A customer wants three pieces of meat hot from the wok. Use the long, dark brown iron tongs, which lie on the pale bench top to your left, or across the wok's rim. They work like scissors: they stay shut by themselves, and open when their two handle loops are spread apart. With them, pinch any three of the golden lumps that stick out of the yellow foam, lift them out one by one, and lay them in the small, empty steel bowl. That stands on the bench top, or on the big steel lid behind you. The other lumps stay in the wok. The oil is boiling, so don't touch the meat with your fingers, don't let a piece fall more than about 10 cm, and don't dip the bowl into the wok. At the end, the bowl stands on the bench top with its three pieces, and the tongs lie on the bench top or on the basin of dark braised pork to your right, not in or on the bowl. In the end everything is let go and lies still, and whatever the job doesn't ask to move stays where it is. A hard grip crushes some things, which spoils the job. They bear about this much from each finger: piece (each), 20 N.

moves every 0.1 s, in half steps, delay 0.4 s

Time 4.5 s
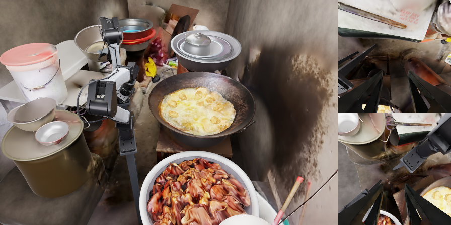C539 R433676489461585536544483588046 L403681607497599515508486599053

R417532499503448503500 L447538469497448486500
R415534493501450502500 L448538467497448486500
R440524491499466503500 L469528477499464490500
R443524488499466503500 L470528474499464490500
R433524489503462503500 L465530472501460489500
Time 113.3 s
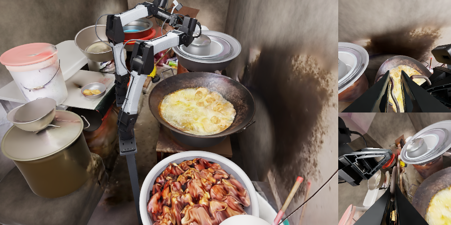C539 R517615573488524596573568492006 L525606587593536493498484401024

R459472546515494499495 L460590524477500519500
R459462548518494498495 L455590530477500519500
R454456556520494497495 L447592542477496519500
R462450543518496496495 L463586528478500516500
R458444544520494495495 L465586527477500514500
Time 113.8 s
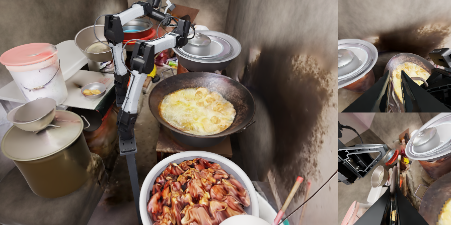C539 R507621583480524595571571497006 L515609597592539501506488401024

R457436547523494494495 L458590531475498515500
R450434553526494495495 L445596544474496515500
R459434540524496496495 L464592529473500514500
R454442537521496499495 L465592527472500512500
R449442536523494499495 L456590526472498512500
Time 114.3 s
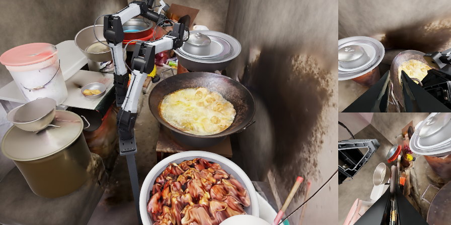C539 R498628592473523593568573502006 L504612606590542508513492401024

R442442541525494498495 L441594531472496512500
R456438532523496499495 L460590520472498510500
R452442527522496501495 L461590516474500509500
R448440526523496500495 L451594512471498508500
R440444527523494500495 L436602518470496510500
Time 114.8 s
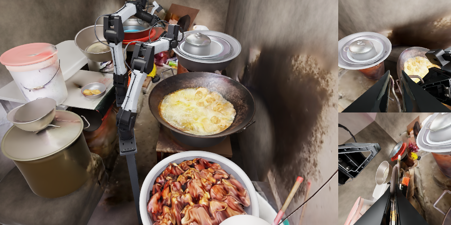C539 R488631601466520592566575508006 L492616615587546516521494402024

R450452521520496502495 L454600507468498507500
R446468521516496505495 L455602505468500507500
R444476521516496505495 L449604505466498505500
R438484523515494506495 L436606509468496505500
R450482519513496506495 L454600503467498503500
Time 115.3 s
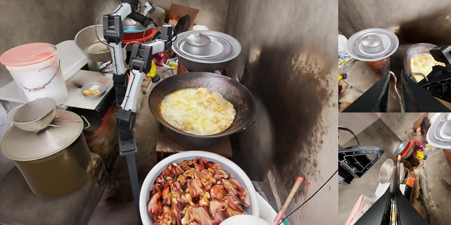C539 R477632606459515590564575516006 L479619622584549525529499404024

R446484521513496506495 L456600500466500501500
R444482521513498506495 L450602502466498501500
R436482524515496507495 L435604508466494501500
R451478519513498506495 L456598500466498499500
R450482519513500506495 L458598500467498496500
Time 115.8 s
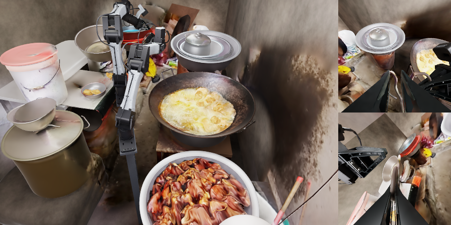C539 R464636611452511587560577522006 L465624627579553531535502406024

R448480522515500507495 L452598502467498496500
R441478526517498507495 L436602505467494496500
R435488526513498508495 L436608505468496494500
R433488527515498507495 L441608506472496493500
R453462524519502506495 L463600496471500491500
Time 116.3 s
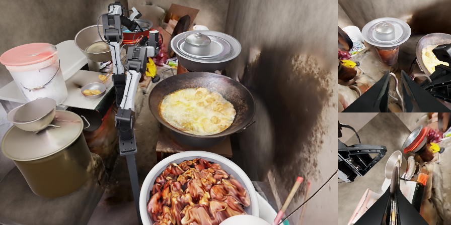C539 R451642614446509584555579527006 L452629631575556536541505409024

R469452519522504503495 L478606491471502489500
R481444517526506502495 L485614488470502487500
R493434517528508501495 L494608483470502485500
R494446515523510500495 L501608478466502482500
R494454513522508501495 L507604477468504481500
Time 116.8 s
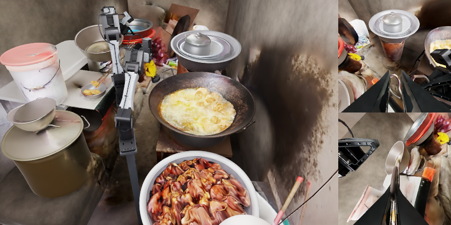C539 R437655617439510579550582528006 L437637636570559541546507412024

R491458511521508499495 L509602476468504479500
R495460510517508500495 L512596475468502479500
R496462508517508500495 L516590473468502479500
R496464508517508500495 L516584471468502479500
R496470508516508499495 L515584470468502479500
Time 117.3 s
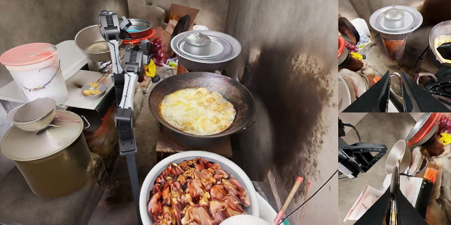C539 R434657619439507579550581532006 L433645638569559542546509412024

R496474508515510499495 L516586471468502479500
R496476508515510499495 L517582471468502479500
R494478508515508499495 L517582469467502478500
R494480508514508497495 L517582469467502478500
R498476507514508497495 L519578468468502479500
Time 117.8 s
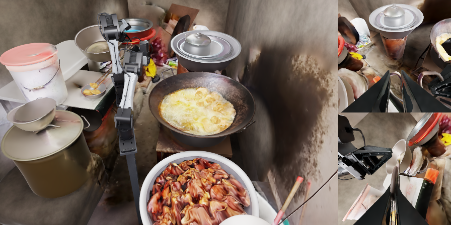C539 R433658619438506578550580533006 L431650638569559542545510412024

R498474507514508497495 L521574468466502480500
R498472507514508497495 L522568467466502480500
R498472507516508497495 L521568469466502480500
R500472506516508497495 L521568469466500480500
R500472506516508497495 L521566469468500479500
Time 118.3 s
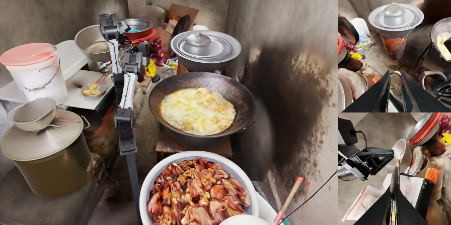C539 R432660619438506579550580533006 L430652638570558542545510411024

R501474508512508498495 L520556472471500483500
R503470508512506498495 L514538478479500488500
R499466504514504497495 L508524487487500494500
R496466501513502495494 L506512494492500496500
R494468500511500496494 L504510494
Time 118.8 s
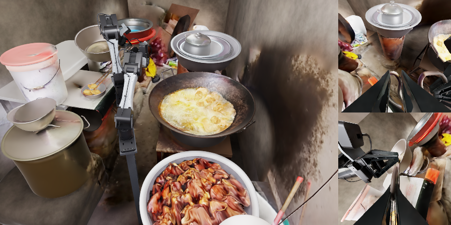C539 R431660619439506579550580533006 L432657637573557538545502411024

R494470500509500497494 L502510495
R496478499 L501506497
R499482498
R500482500 L501496502
R500482500 L500496500
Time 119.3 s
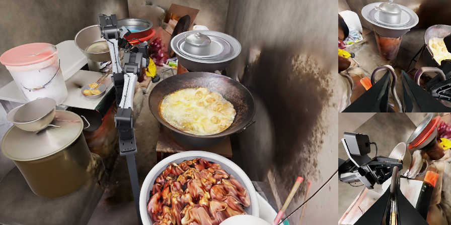C539 R432659620441503581551578535007 L433661635575556534545494411024

R500482500 L498496501
R500482500 L498494501
R500482500 L499494503
R500482500 L501494502
R500484500 L501494502
R502484499 L501494502
R500484500 L501494502
R502486499 L501494502
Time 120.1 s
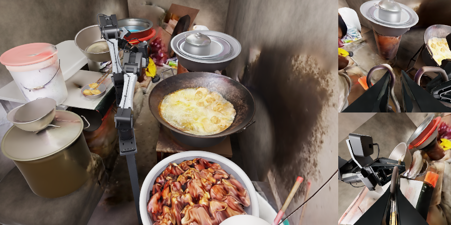C539 R432659620441503581552578535007 L433662635575557533545492411024

R502486499 L501494502
R502488499 L501494502
R504494499 L501494502
R506496500 L500494500
R506496500 L500494500
R507492508 L502490512503500501540
